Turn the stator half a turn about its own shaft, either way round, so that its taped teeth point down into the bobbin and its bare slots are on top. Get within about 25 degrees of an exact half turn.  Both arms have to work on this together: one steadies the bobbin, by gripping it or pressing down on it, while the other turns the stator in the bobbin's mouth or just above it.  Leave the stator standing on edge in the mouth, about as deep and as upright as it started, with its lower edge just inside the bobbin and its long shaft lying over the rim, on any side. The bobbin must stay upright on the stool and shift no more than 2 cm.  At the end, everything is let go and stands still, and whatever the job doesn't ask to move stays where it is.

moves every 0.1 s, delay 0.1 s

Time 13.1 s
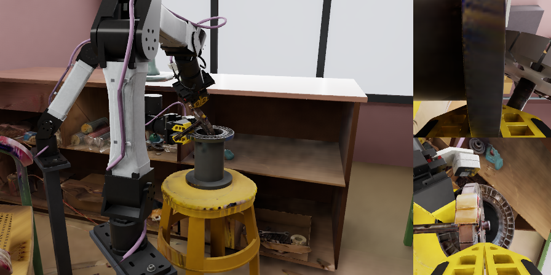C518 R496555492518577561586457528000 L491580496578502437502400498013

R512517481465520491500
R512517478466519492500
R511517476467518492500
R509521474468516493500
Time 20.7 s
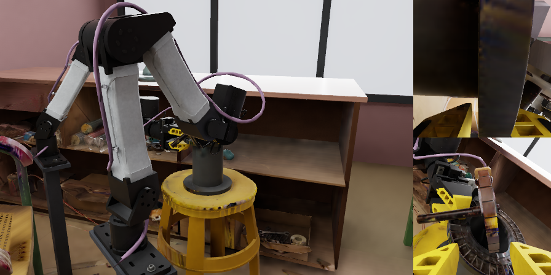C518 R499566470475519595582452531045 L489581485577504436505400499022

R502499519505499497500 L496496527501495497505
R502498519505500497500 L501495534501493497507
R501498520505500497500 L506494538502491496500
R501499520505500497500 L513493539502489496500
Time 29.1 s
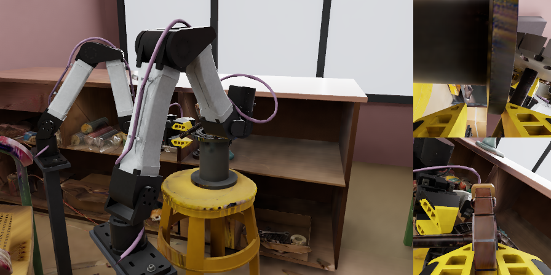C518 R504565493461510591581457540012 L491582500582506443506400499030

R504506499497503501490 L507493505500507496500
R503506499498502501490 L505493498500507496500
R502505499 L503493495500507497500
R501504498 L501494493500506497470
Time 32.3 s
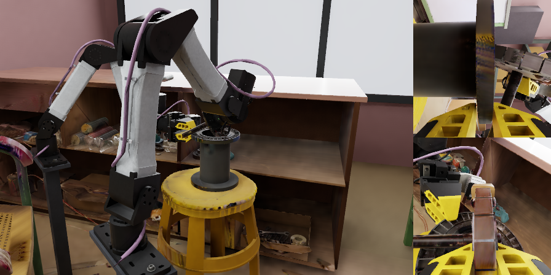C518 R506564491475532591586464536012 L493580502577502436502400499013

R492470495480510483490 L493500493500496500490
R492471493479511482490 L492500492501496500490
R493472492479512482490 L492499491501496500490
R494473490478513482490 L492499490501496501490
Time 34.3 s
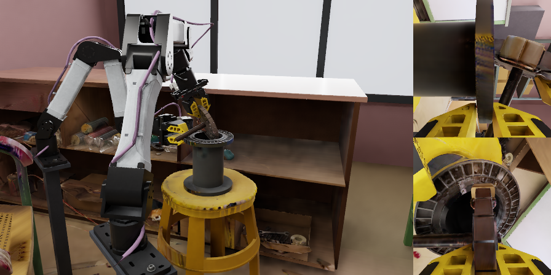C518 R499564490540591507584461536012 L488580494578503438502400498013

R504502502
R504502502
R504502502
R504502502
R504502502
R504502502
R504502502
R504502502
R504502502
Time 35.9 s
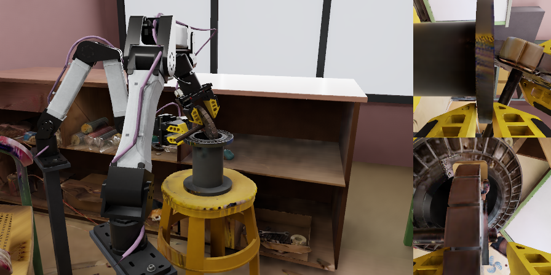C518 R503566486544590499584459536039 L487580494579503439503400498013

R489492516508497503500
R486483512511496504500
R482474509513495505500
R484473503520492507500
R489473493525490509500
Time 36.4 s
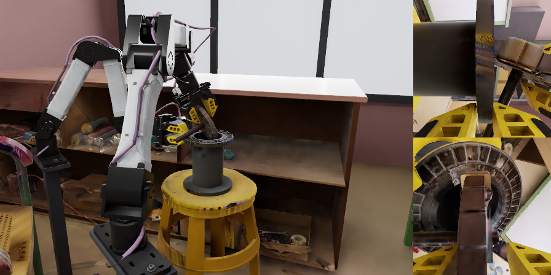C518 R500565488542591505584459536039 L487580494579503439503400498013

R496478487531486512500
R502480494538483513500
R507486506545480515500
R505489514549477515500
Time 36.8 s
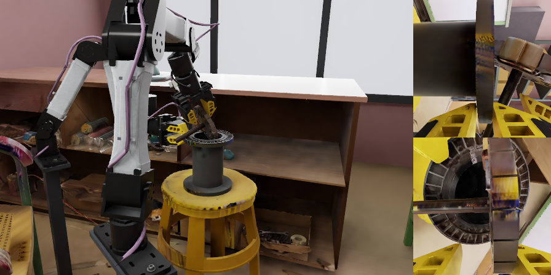C518 R499564477530591528586461534039 L487580494579503439503400498013

R503490522552474515500
R500486526554472515500
R496481529555471514500
R494476529556470512500
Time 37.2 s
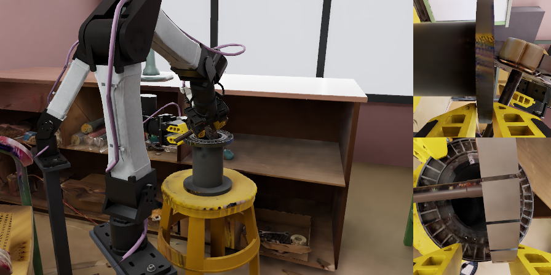C518 R504572475508576565589465530039 L487580494579503439503400498013

R492470526554471510500
R492469523551473508500
R492467517543477505500
R491472510535481504500
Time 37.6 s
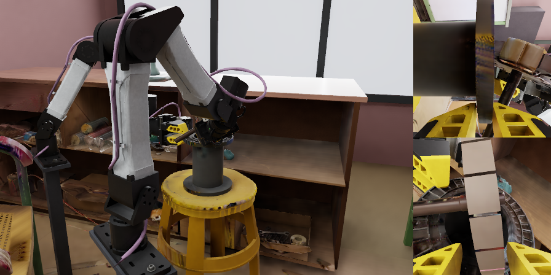C518 R505573480484540590588465531039 L487580494579503438503400498013

R492476505525486502500
R493479502519489501500
R495482500513492499500
R496484499509494498500
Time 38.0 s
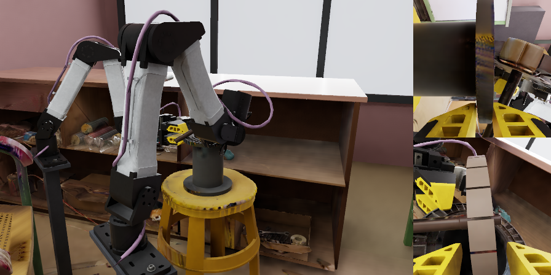C518 R504570483472518594586461533039 L487580494579503438503400498013

R497487498506496498500
R497491498504497499500
R498493498503498500500
R499495498
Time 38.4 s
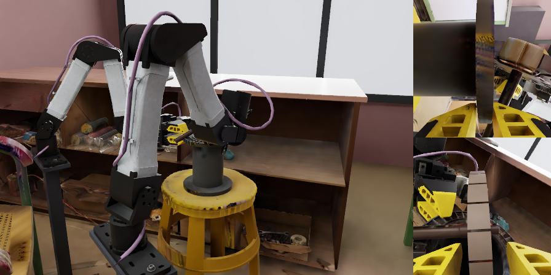C518 R503568483470513594585459533039 L487580494579503438503400498013

R499497499
hold
hold
hold
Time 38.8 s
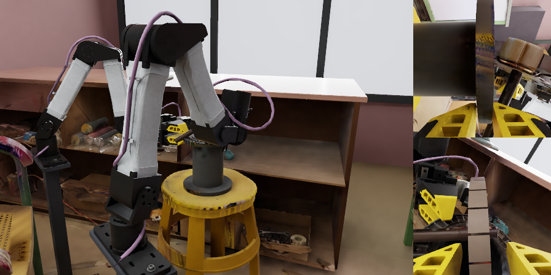C518 R503567483469512594585458533039 L487580494579503438503400498013

hold
R498498501500499499500
R496497502500498498500
R496497502500498498461
R497497502501499498461
R499496502501499498483
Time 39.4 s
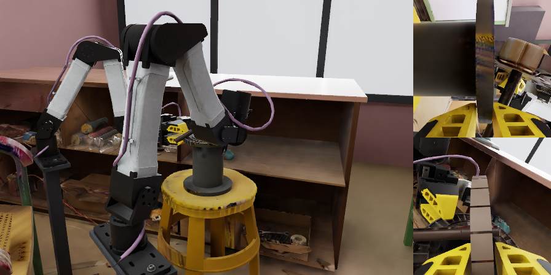C518 R503567482468512594585459534015 L487580494579503438503400498013

R500495502501500498489
R500495502501500498489
R500495502501500498489
R500490502
R500484501
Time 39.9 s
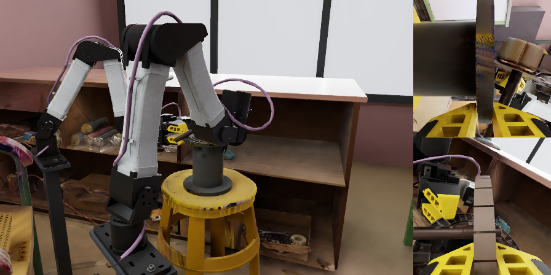C518 R502567482468513594584458534012 L487580494579503438503400498013

R501478500500500498490
R501473499500501498490
R501469500498502496490
R501466500496503493490
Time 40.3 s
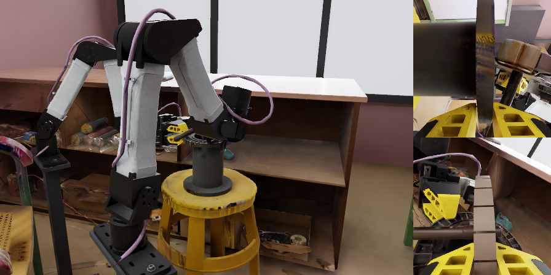C518 R502567482470518594586462535012 L487580494578503438503400498013

R501466502493504490490
R502466504492506487490
R503467505489507485490
R503468506487509484490
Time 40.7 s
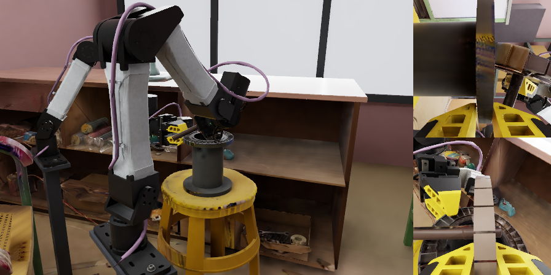C518 R501566481476534591587465536012 L487580493578503437503400499013

R504468507485510483490
R505469507484511483490
R506470508483511483490
R506471508482512483490
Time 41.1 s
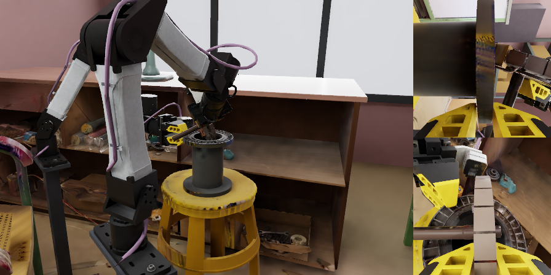C518 R500564481489558581586465538012 L487580493578503437503400498013

R508474508482513484490
R511476510482514484490
R514478512483515484490
R514481513482516484490
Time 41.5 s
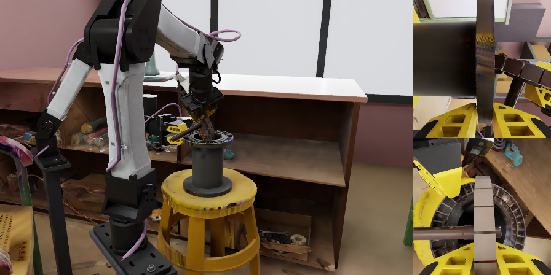C518 R498563482503579562584464541012 L487580493578503437503400498013

R512483513482517484490
R511484513482517484490
R510486513482517484490
R508486512482516485490
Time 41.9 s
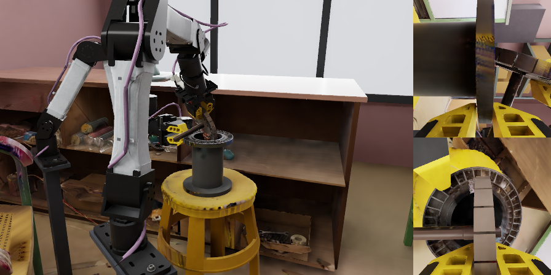C518 R499563484521590537584464541012 L487580493578503437503400499013

R507487511484515485490
R506488509485514486490
R505493506486513487490
R506499505487512487490
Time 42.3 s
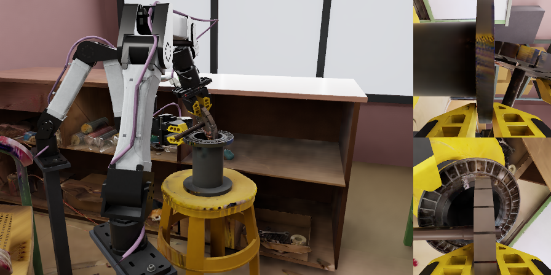C518 R499562487533593514585464540012 L487580493578503438503400499013

R507504503492509489490
R509509502495506491490
R508508503499504493490
R507508504500502494490
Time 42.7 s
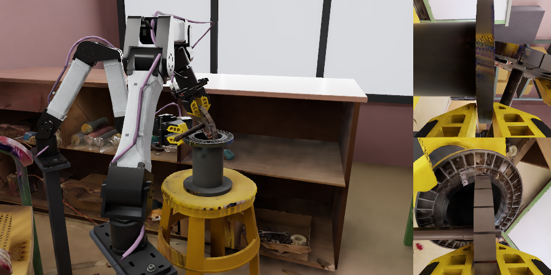C518 R499563487539592502585463537012 L487580493578503438503400499013

R507507505500502494490
R508507505500502495490
R508507505500502496490
R508507505500502496490
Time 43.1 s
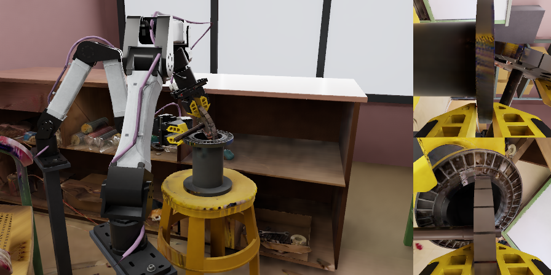C518 R498563487541591501585462537012 L487580493578503438503400498013

R508507505500501496490
R508507505500501496490
R507507505500501496490
R506507505500501496490
R506506505501501497490
R506506505
R506506505
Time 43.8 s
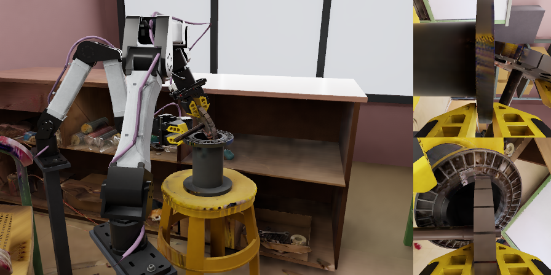C518 R498563487542591501584460537012 L487580493578503438503400498013

R506506505
R506506505
R506506505
R506506505
R506506505
R506506505
R506506505501500499533 L500499500500500499527
R506506505501500499533 L500499500500500499527
R505505503500500500525 L500499500500500499522
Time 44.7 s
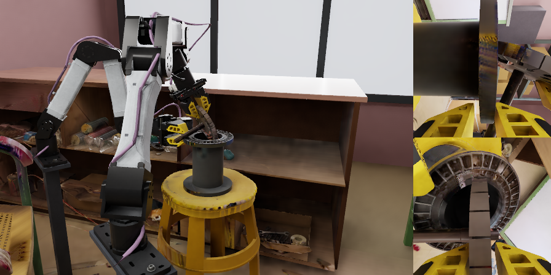C518 R499564489544590503583458536030 L487581493578505438505400499028

R499500494497500502500 L501492500500500495500
R494495489496499503500 L501489500501500494500
R493495490496499503500 L501489500501500494500
R493495491497499503500 L501489500501500494500
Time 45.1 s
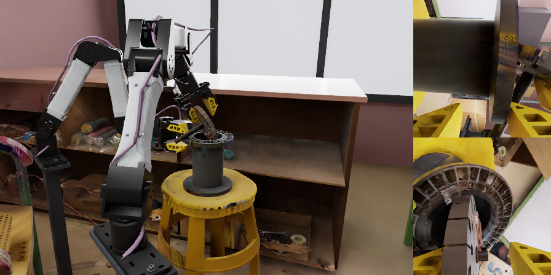C518 R502566491546589503583456534043 L487583493578507438508400500039

R489483492503497504500 L495490505501500494500
R486472494509495506500 L488492509501500496500
R483456488516492508500 L479494517
R482444483522490509500 L472493521
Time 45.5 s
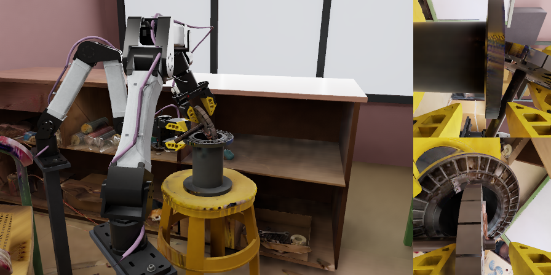C518 R499564488542590504584459536043 L485582495579505439506400500039

R484448483522490509500 L474488518501502496500
R487458489521490508500 L478483513502503494500
R493479499514493505500 L487483504502504493500
R496495504507496504500 L493485499502504494500
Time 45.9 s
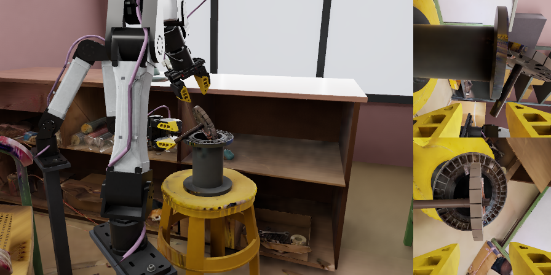C518 R495547480535590525584458535043 L478583502580506441508400501039

R497501509504497502500 L497486497502503495500
R498502507503499502500 L498488498502503496500
R499502506503499501500 L498489498502502496500
R499502506 L498489498502502496500
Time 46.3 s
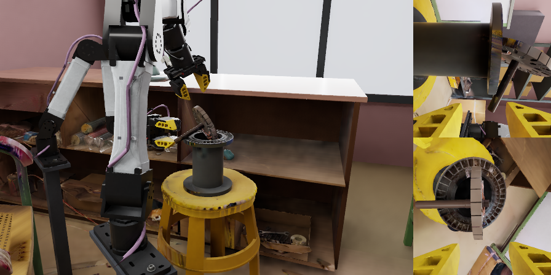C518 R494547481533590528583458536043 L477582502579504439506400501039

R499501504 L499491499501501497500
R500499503 L499494500
hold
hold
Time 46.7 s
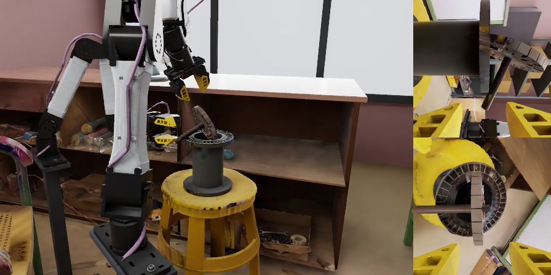C518 R494547482532590530583458536043 L477580502579503438503400500039

hold
hold
hold
hold
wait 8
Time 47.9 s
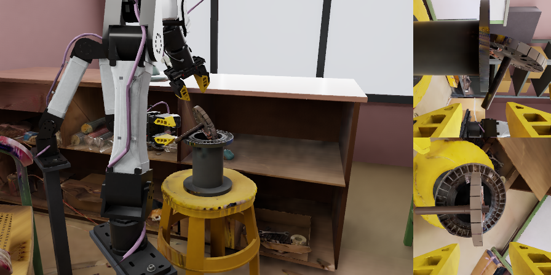C518 R494547482532590530583458536043 L476580502579503438503400500039

hold
hold
hold
hold
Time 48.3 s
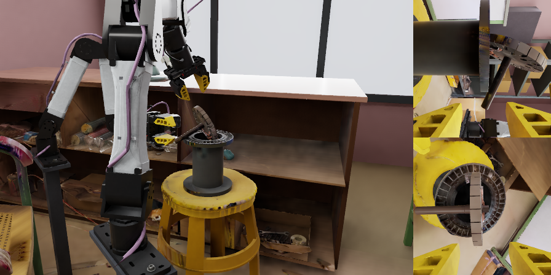C518 R494547482532590531583458536043 L476580502579503438503400500039

hold
hold
hold
hold
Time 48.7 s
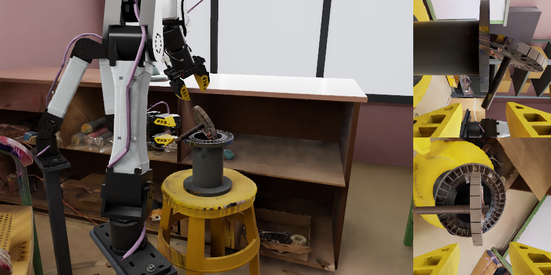C518 R494547482532590531583458536043 L476580502579503438503400500039

done
